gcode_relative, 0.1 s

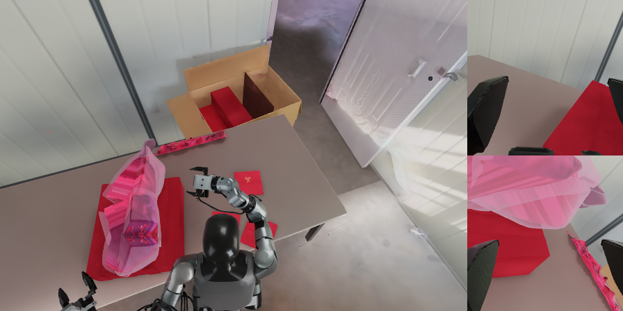R 302 146 295, 27 90 -34, 90 -11 43, 82. L -58 519 220, 77 61 21, 56 -79 23, 82. Camera -149 -13 1171, 55 -1 -84, 1 -100 2

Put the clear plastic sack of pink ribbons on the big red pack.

M2
